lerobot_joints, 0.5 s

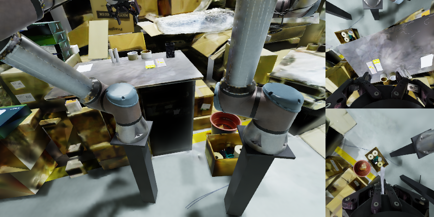R joints 71 -101 123 -106 -86 -83, 386 -255 830, -6 10 -99, -90 43 10, 10. L joints 73 -126 112 -102 -82 -14, 370 341 1080, 46 0 -89, 2 100 0, 88. Camera -475 19 1159, 79 17 -58, 16 -98 -8
{"right_j1.pos": 70.8, "right_j2.pos": -101.3, "right_j3.pos": 122.9, "right_j4.pos": -106.2, "right_j5.pos": -86.1, "right_j6.pos": -83.2, "right_grip.pos": 12, "left_j1.pos": 72.6, "left_j2.pos": -126.1, "left_j3.pos": 111.8, "left_j4.pos": -101.5, "left_j5.pos": -82.1, "left_j6.pos": -14.2, "left_grip.pos": 100}

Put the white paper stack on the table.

{"right_j1.pos": 85.5, "right_j2.pos": -96.6, "right_j3.pos": 96.0, "right_j4.pos": -76.7, "right_j5.pos": -73.6, "right_j6.pos": -54.3, "right_grip.pos": 0, "left_j1.pos": 72.6, "left_j2.pos": -126.1, "left_j3.pos": 111.8, "left_j4.pos": -101.5, "left_j5.pos": -82.1, "left_j6.pos": -14.2, "left_grip.pos": 100}
